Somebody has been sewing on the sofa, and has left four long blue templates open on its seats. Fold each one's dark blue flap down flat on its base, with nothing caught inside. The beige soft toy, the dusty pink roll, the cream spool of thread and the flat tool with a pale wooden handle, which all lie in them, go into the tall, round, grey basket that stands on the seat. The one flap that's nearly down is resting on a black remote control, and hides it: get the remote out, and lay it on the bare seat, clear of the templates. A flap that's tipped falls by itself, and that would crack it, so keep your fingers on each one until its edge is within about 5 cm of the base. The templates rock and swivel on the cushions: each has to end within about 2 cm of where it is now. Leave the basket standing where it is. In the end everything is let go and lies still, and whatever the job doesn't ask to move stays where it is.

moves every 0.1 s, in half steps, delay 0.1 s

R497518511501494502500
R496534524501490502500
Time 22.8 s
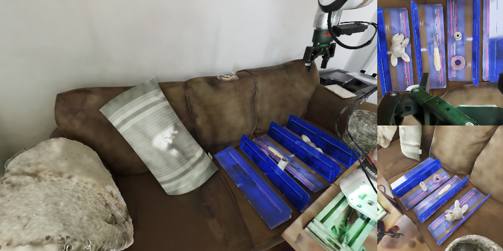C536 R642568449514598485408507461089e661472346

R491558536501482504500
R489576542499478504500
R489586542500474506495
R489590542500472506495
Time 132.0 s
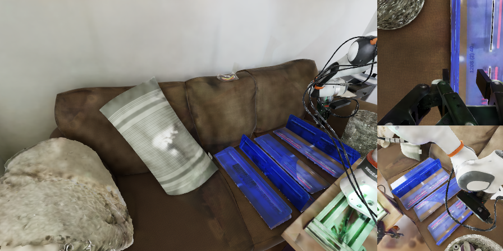C536 R725672494518595476410506457041e678536422

R502512499
R506526498
R509542495
R511552495
R512556493
R512556491499500498500
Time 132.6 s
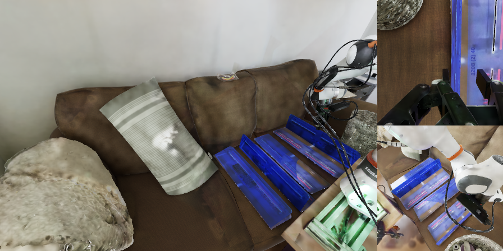C536 R726677493518595476410506457041e679540422

R510546489
R509538487
R506522492501500498460
R505510497501500498460
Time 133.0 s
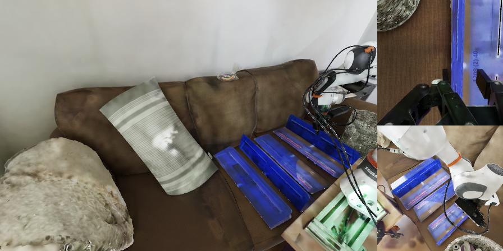C536 R727684491518595476410506457040e680544423

R506500498501500498462
R504496499499500498472
R503496497499500498483
R503496497499500498493
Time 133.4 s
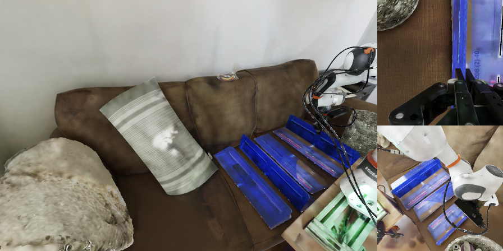C536 R727685491518596477410507457005e680545423

R503496497
R503496497
R503496497
R503496497
R503496497
R501498498
hold
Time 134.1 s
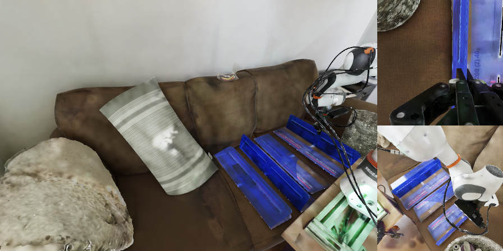C536 R727685491519595477410507457004e680545423

R494492491504500491496
R488484485506500482496
R477482477510500475496
R468482471509500473496
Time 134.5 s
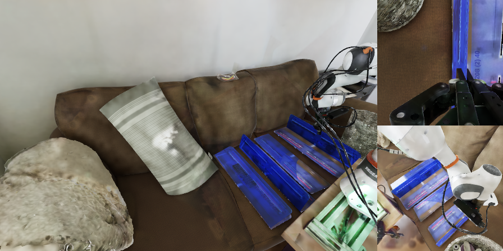C536 R728685491523595479411513457004e678544423

R463484471511500472496
R463488471511500472496
R468494471511502472496
R470500473511502472496
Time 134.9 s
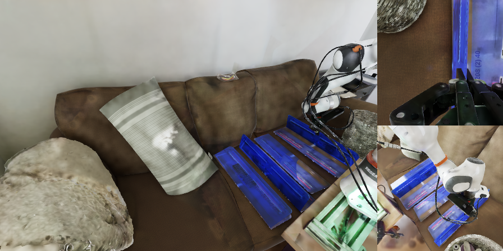C536 R723685489537592485414528457004e666541425

R473504476513500472496
R476510481513500472496
R486512487509500479496
R489514490507500481496
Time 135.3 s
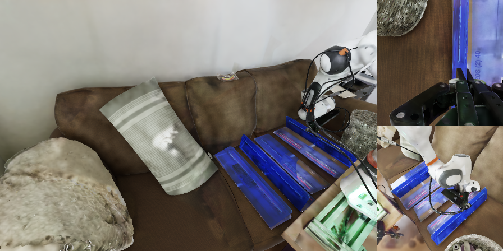C536 R718685486549587491419542460004e654541425

R493514496508500483496
R496514499510498483496
R498512501507498486496
R494514500507498486496
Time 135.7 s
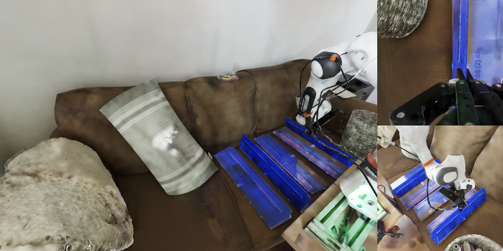C536 R717687485556583494422549461004e645544424

R492512500506498484496
R490512501508498483496
R492512500507498486496
R496510501504498491496
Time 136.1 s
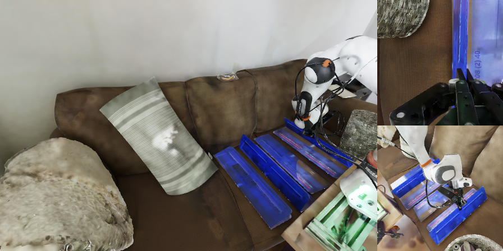C536 R715688484561579497426556463004e639548424

R501508502502500493496
R505504503
R505504503
R505504503
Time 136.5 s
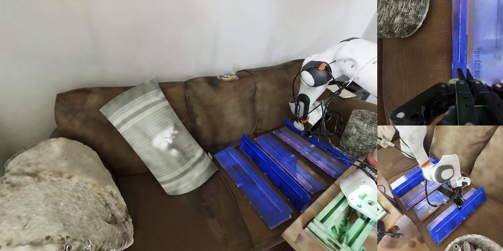C536 R714688484563578498427558463004e636550423

R503506503
R501506504
R499504504
R499502504
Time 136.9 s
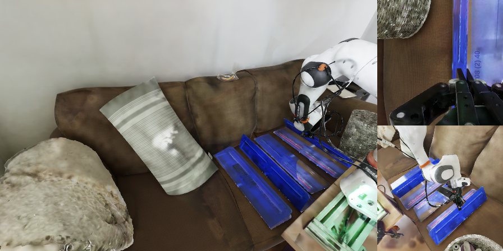C536 R715689484564577498428559464004e636550423

R499502504
hold
hold
hold
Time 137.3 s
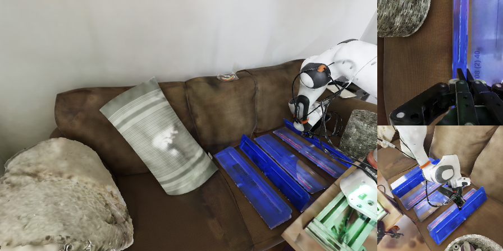C536 R715689485564577498428559463004e636551423

hold
hold
R501498498498500501514
R501498498498500501512
R501498498498500501512
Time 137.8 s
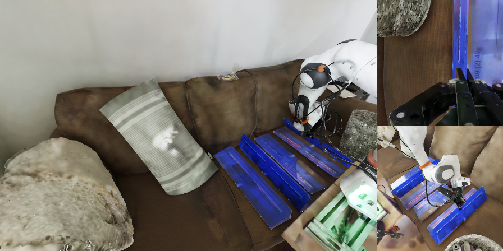C536 R715689485564577498428559464009e636551423

hold
hold
hold
hold
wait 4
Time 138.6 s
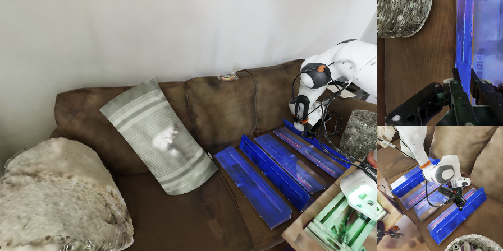C536 R715689485564577498428559463016e636551423

R489516497
R480532493
R471548491501500502507
R470558489500500500507
R473566491502500499513
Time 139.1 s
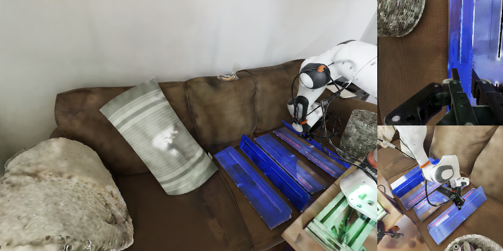C536 R712692483563578497427557462020e636552423

R475568492503502497507
R479570491505502497512
R483566492505502497506
R488554493505502497506
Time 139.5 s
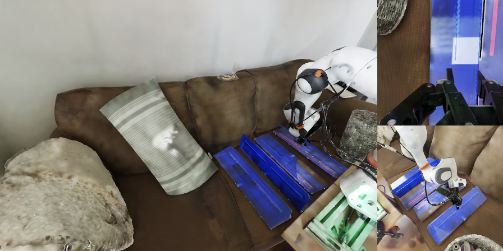C536 R708700481562578497427556461033e635558423

R485536492505502497506
R483522490505502497500
R480514489505502497500
R480508489505502497500
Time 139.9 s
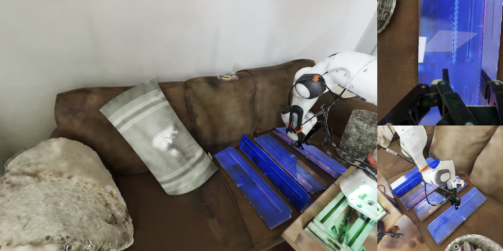C536 R705705480563578497427557461041e634562422

R482508486
R483506484e482502494
R485506483e484502494
R485506481
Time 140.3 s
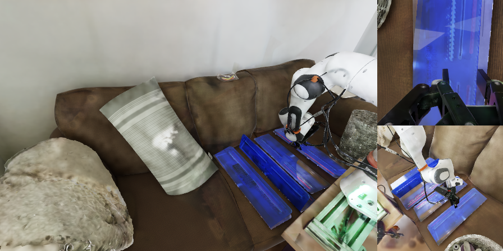C536 R702706479563578498428557461041e632562421

R490504484
R494500485
R496500486
R501498487
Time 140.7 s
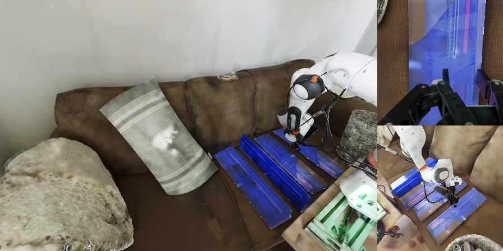C536 R701707479563578498428557462041e632562421

R501498487
R501498487
R499498490
R501498496
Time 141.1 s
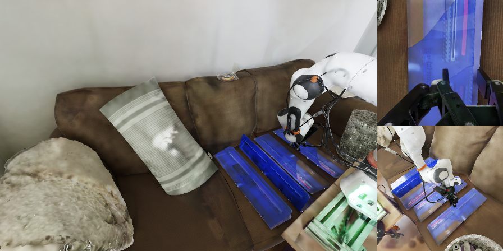C536 R700707477563578497427558463041e631562421

R502496501
R505496503
R505498503
hold
